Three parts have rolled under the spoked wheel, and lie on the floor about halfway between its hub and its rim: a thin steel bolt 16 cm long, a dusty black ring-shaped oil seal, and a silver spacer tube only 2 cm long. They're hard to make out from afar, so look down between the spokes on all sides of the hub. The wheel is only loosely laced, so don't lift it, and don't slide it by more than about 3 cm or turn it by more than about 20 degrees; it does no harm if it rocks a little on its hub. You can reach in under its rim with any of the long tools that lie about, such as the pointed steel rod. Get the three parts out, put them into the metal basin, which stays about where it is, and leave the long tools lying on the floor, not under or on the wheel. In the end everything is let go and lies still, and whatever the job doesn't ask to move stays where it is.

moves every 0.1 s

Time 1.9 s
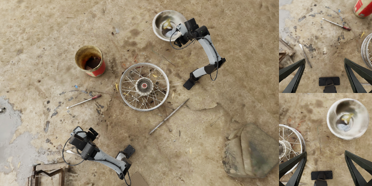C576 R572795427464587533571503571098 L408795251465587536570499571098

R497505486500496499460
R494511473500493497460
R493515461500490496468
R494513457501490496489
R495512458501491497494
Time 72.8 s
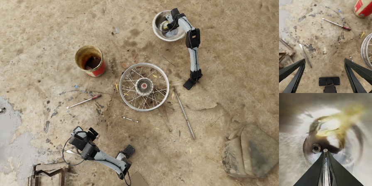C576 R568862496479595522585506553009 L408795251465587536570499571098

R500500499500500499524
R500500499500500499524
R500500499500500499519
hold
hold
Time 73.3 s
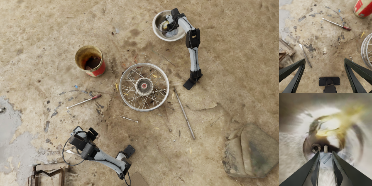C576 R568863496479595522585507553032 L408795251465587536570499571098

hold
R500485498
R499471495500500500500
R495461486501498501508
R491454480503497502508
R484446466505495503505
R476441456506493504500
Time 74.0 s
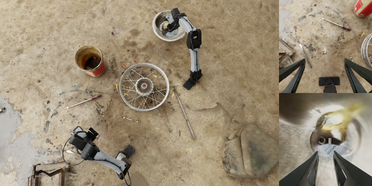C576 R567855488479596520583507555040 L408795251465587536570499571098

R472440451506492505500
R472442451506492506500
R476454455505494506500
R479464457504495506500
R480471461503496506500
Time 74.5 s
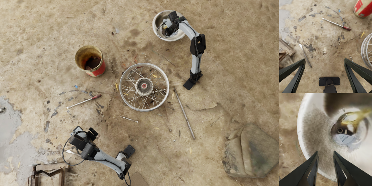C576 R558840469474594521576507564040 L408795251465587536570499571098

R478477462503497506500
R477479462504497507500
R477481462505497507500
R477481463506497508500
R476482465506497508500
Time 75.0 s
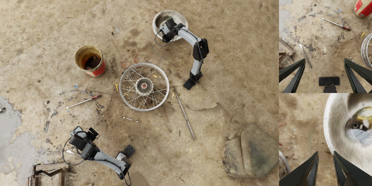C576 R551838452470593520571509570040 L408795251465587536570499571098

R477483466506497507500
R476484466506497507500
R477485465506498507500
R479486466506498507500
R479485466506498507500
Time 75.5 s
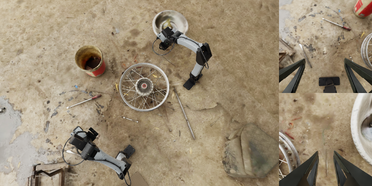C576 R543838435465592519565510575040 L408795251465587536570499571098

R478485466506499507500
R478486466506499507500
R479486466505499507500
R479487466505499508500
R479486467505499508500
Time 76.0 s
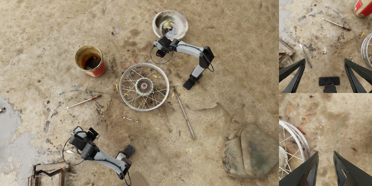C576 R536838418461590518559510580040 L408795251465587536570499571098

R479487466505499508500
R478486466505499508500
R479487467505500508500
R479486466505500508500
R479486466505500508500
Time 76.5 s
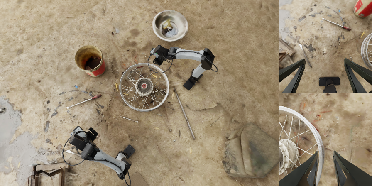C576 R528839401457588518553509585040 L408795251465587536570499571098

R479486467504500508500
R479486467504500509500
R479487467504501509500
R479488467503501508500
R478489466503500508500
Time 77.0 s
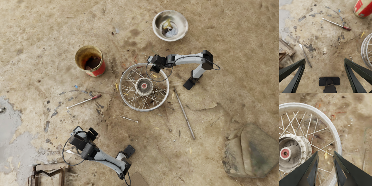C576 R522838385452586517547508588040 L408795251465587536570499571098

R477491466503500507500
R475490466503500508500
R473487466503500508500
R470484465503500510500
R470483466502500510500
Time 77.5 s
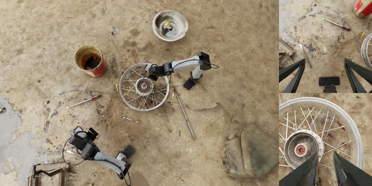C576 R515840369450585516540506591040 L408795251465587536570499571098

R471484464502500510500
R472485464502500509500
R472485464502500509500
R472485464502500509500
R473485464502500509500
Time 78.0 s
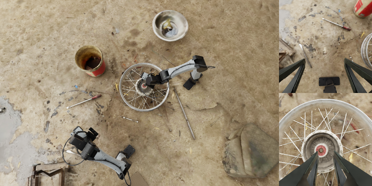C576 R508840353446583515534505594040 L408795251465587536570499571098

R472485463501500509500
R473485461501499509500
R473486461501499509500
R474486461501499508500
R474486461501499508500
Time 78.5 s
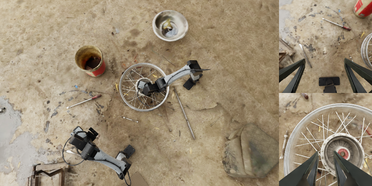C576 R499840336441580513528505596040 L408795251465587536570499571098

R475487462501499508500
R478488462502499507500
R479490462502499506500
R479490462502498506500
R480490462502498505500
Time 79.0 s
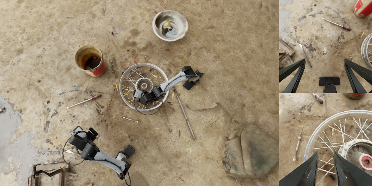C576 R491839320436576510522505597040 L408795251465587536570499571098

R481490463503498505500
R481490462503498505500
R482492462503498505500
R482493462503498504500
R483498464503498504500
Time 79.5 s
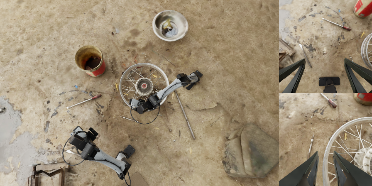C576 R483839303432573507516505599040 L408795251465587536570499571098

R484502465503498504500
R487511469504498504500
R488517470504497504500
R489523473504497503500
R488522474504497504500
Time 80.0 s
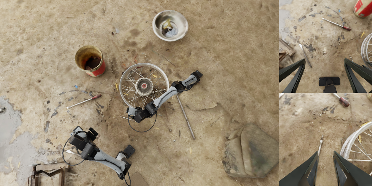C576 R477848290431572505510503599040 L408795251465587536570499571098

R491512482503498504500
R493510487503498504500
R494507489502498505500
R492505489501499506500
R492505488500499506500
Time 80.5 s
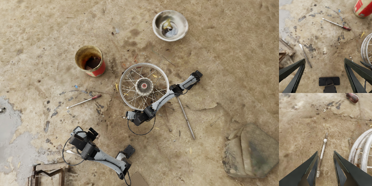C576 R476856286431572505507500600040 L408795251465587536570499571098

R493506489500499505500
R494503491500500505500
R493498492499500506500
R493496492499500506500
R494497493499500506500
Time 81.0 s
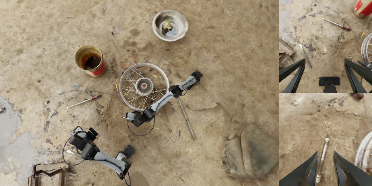C576 R475860284430571504505499600040 L408795251465587536570499571098

R496502494499501505500
R497504495500501504500
R497500495500501504500
R496496495499501505500
R497496495500501504500
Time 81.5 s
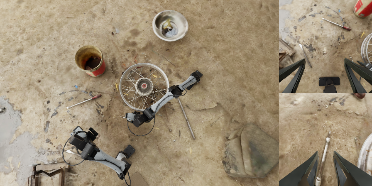C576 R474862284429571504505500600040 L408795251465587536570499571098

R497497496500501504500
R498495496500501504500
R497495496499501504500
R498496497
R498498500
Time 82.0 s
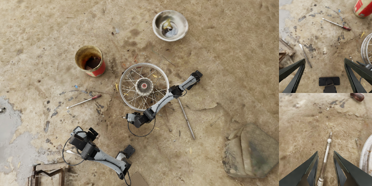C576 R474861282427568504506500600040 L408795251465587536570499571098

hold
hold
R501501502
hold
hold
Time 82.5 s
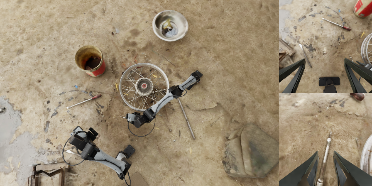C576 R474862283427568505506500600040 L408795251465587536570499571098

R499496500
R499496500
R499496500
R499496500
R499496500
R499496500
R499496500
R499496499
R500496499
R500496499
R500496500
R500497500
R502499500
R504501499
R505502500
R504501499
R502499497
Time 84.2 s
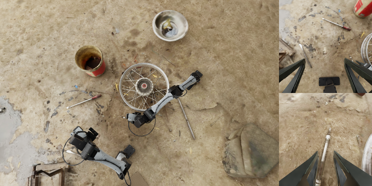C576 R475866284429570506506498600040 L408795251465587536570499571098

R501495496
R501497496
R501498496
R500498496
R501499496
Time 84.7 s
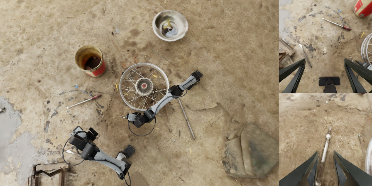C576 R475867284428569505506499600040 L408795251465587536570499571098

R501502497
R502503497
R502504497
R501504497
R502506497
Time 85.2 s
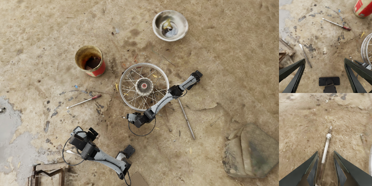C576 R475868283427569505506500600040 L408795251465587536570499571098

R502507497
R502510498
R503511498
R503513498
R503515498
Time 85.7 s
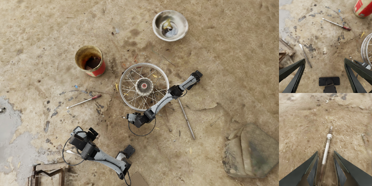C576 R474869283426568504506501600040 L408795251465587536570499571098

R504516499
R504519499
R505522500
R506523500502499497500
R506526500502499497500
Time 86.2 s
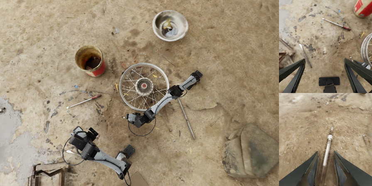C576 R474869283425566504507502600040 L408795251465587536570499571098

R507529500503499497500
R507530500503499497500
R507530501503499496460
R507530501503499496460
R508530501503499496483
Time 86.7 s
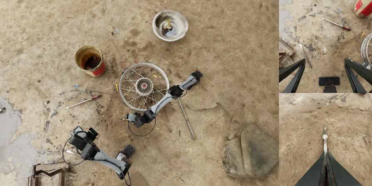C576 R473869283424565504507503600008 L408795251465587536570499571098

R509531501503498495494
R509530501503498495494
R509529501504498495494
R500500500500500500494
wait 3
R501487500
R501472501
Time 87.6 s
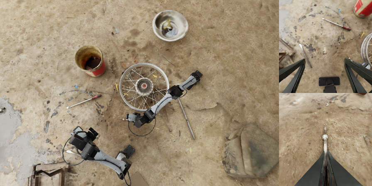C576 R473869283424565504507503600008 L408795251465587536570499571098

R502451503500501500494
R502430505500502500494
R502411508498504502494
R500420506497504504494
R504421512498504504494
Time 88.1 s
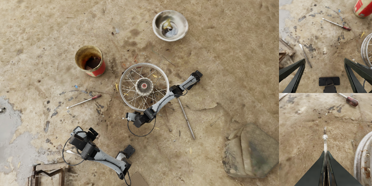C576 R474854283426567505509502600008 L408795251465587536570499571098

R510437526499505503494
R514444537500505503494
R514447542499505504494
R507448541495506509494
R502455542494506510494
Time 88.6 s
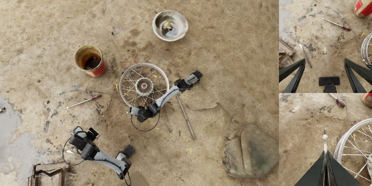C576 R483846295430571510511497599008 L408795251465587536570499571098

R504464543495505509494
R504465541495505510494
R505465540495504510494
R505463538495503510494
R505463538495503510494
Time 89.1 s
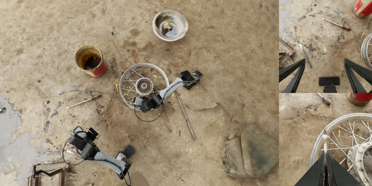C576 R490845313430570515518497598008 L408795251465587536570499571098

R506465538495503510494
R507468538495502509494
R508470538496502508494
R507470539496502508494
R507471538496502508494
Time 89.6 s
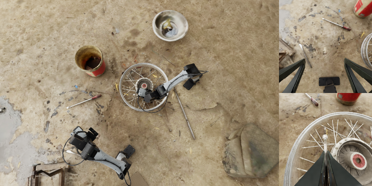C576 R496843330430570518522498597008 L408795251465587536570499571098

R508472539496502508494
R509473539497501508494
R509474538497501508494
R509475538497501508494
R509476538498501508494
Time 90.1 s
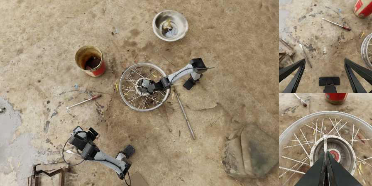C576 R503841347431569520526499596008 L408795251465587536570499571098

R509477537498501508494
R510477538498501507494
R510477538498500507494
R510478538498500507494
R510479538499500507494
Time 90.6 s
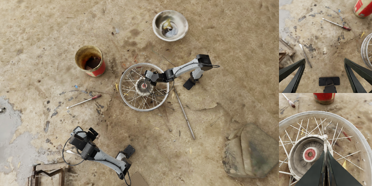C576 R511840364431569523531499595008 L408795251465587536570499571098

R510480537499500507494
R510480536499500507494
R510480537500499507494
R510480537500499507494
R510481537500499507494
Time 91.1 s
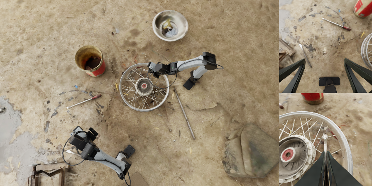C576 R518839381433569525535500594008 L408795251465587536570499571098

R511482537500499507494
R511482536501498507494
R510482536501498507494
R509481536501498507494
R509481536501498507494
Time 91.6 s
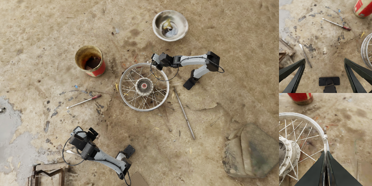C576 R525839398434570528540501592008 L408795251465587536570499571098

R510481535502497507494
R511482535502497507494
R511482536502497507494
R511483535503497506494
R511482535503497506494
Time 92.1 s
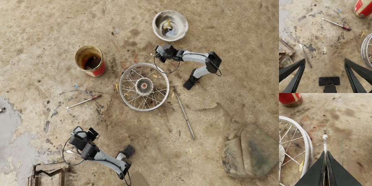C576 R533838415435569531544502590008 L408795251465587536570499571098

R510482536503496506494
R509482537503497506494
R507481538503497506494
R506481538504496505494
R506480539504496505494
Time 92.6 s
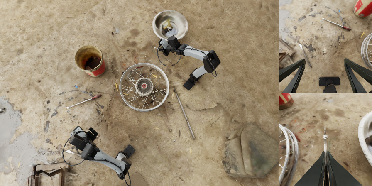C576 R540838431435569533548502588008 L408795251465587536570499571098

R507481539504496505494
R508482539503497505494
R509483538503497505494
R509483539503497504494
R510483539504497504494
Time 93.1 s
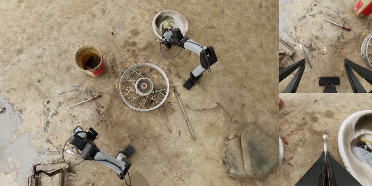C576 R547838448436568536551502586008 L408795251465587536570499571098

R510483540504497504494
R511484539504497504494
R511484539503497504494
R511484539503497504494
R511484540503497504494
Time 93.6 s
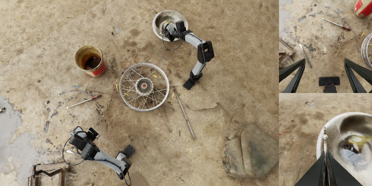C576 R554837465437568538553502585008 L408795251465587536570499571098

R511485539503498504494
R511486539503498503494
R512486538503498503494
R512488539503498503494
R513491539502498503494
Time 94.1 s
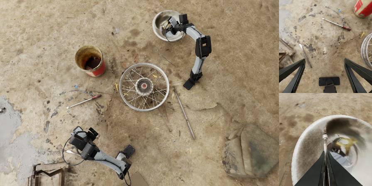C576 R560837482438567541556501583008 L408795251465587536570499571098

R511502533502498503494
R509512528502499503494
R507522520502499504494
R503522520504499504494
R501510517506498505494
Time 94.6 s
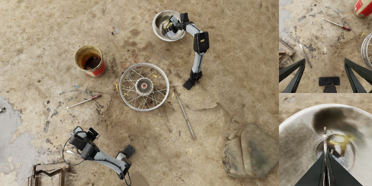C576 R565848491440569540558503581008 L408795251465587536570499571098

R500509513506498504494
R499508511505498504494
R499510510505498504494
R499509508504499504494
R500506506504499504494
